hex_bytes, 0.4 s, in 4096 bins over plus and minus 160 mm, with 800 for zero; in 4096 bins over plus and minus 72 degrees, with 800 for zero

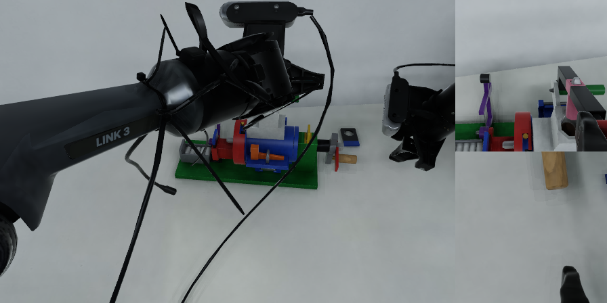R 272 483 466, -25 91 33, 29 -25 92, 36. L 43 327 457, 13 58 81, 99 0 -15, 14. Camera 547, -4 72 69, 100 5 0

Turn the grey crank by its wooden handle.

800800800800800800A2E65580281D80A78D7FCEA8
